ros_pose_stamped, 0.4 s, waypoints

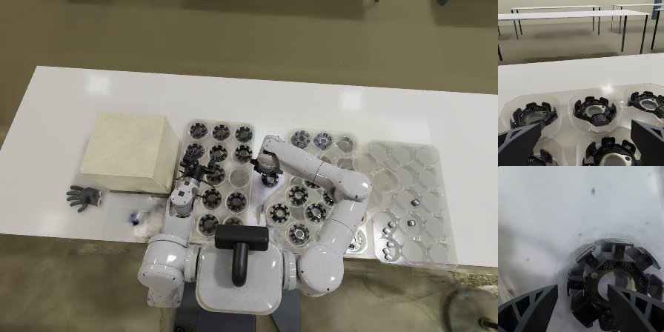R 399 -74 52, 0 0 -100, -30 -95 0, 40. L 459 199 127, 95 -16 -28, -17 -98 -1, 80. Camera 1 -10 1201, 35 1 -94, 7 -100 2
right_pose: {position: {x: 0.3993, y: -0.0743, z: 0.0516}, orientation: {x: 0.988, y: -0.154, z: -0.002, w: 0.001}}
right_gripper: {position: 0.0403}
left_pose: {position: {x: 0.4587, y: 0.1988, z: 0.1270}, orientation: {x: 0.797, y: -0.073, z: 0.598, w: 0.048}}
left_gripper: {position: 0.0800}

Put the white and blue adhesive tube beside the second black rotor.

right_pose: {position: {x: 0.2944, y: -0.0239, z: 0.0666}, orientation: {x: 0.980, y: -0.195, z: 0.027, w: 0.033}}
right_gripper: {position: 0.0404}
left_pose: {position: {x: 0.4588, y: 0.1989, z: 0.1270}, orientation: {x: 0.797, y: -0.074, z: 0.598, w: 0.049}}
